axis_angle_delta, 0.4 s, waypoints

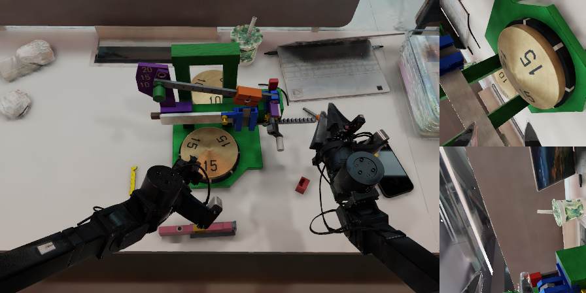R 461 -184 237, 99 16 -3, -7 26 -96, 27. L 341 83 143, 77 -30 -57, -43 43 -80, 32. Camera 17 -5 862, 48 4 -88, 11 -99 1

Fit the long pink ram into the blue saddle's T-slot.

right position: 0.0 0.0 0.0; rotation: 0.12 -0.30 0.95 0.1; gripper: 2.6
left position: -5.1 -1.6 -4.9; rotation: -0.45 0.87 0.21 36.4; gripper: 3.1
